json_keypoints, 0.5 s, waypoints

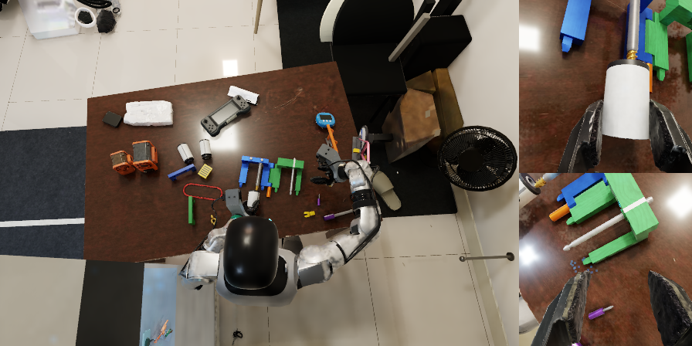R 315 -201 109, 17 64 -75, 78 -55 -30, 50. L 225 29 47, 72 -36 -59, -11 -90 42, 40. Camera 1 -12 1078, 31 2 -95, 1 -100 -1
{"right": {"points": [294.7, -277.3, 199.4, 287.5, -181.5, 119.5, 342.2, -220.4, 98.7]}, "left": {"points": [138.9, 72.8, 117.9, 221.9, 2.4, 59.2, 228.6, 56.2, 34.4]}}

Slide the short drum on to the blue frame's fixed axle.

{"right": {"points": [295.3, -280.6, 204.5, 274.2, -216.2, 99.5, 338.0, -242.8, 93.3]}, "left": {"points": [133.8, 69.4, 116.0, 216.3, 14.7, 47.4, 218.8, 32.7, 39.0]}}
